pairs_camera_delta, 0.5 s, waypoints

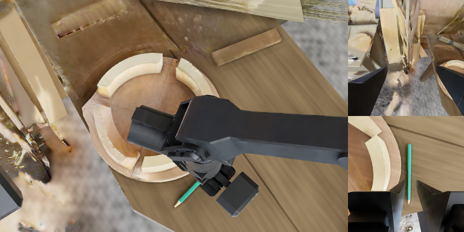R 51 100 760, 7 33 94, 72 64 -28, 20. L -278 88 487, -43 -38 82, 84 -51 20, 86. Camera 789, 0 -40 -92

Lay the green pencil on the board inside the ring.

R: position x=+0 y=+15 z=+34 grip=-3 | L: position x=+0 y=+0 z=+0 rotation rx=+0.0 ry=+0.0 rz=+0.0
